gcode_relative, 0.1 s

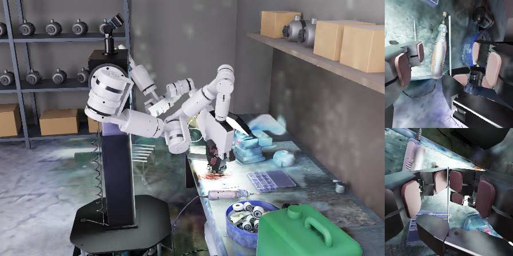R 453 -255 137, -1 35 -93, -35 88 34, 13. L 516 -243 144, 30 -64 -71, 15 -71 69, 102. Camera 134 -1829 914, 13 93 -34, 99 -14 0

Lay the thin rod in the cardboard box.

T2 G91 G1 X-0.4 Y-1.6 Z1.2 A-0.1 B0.4 C0.4 S62.6
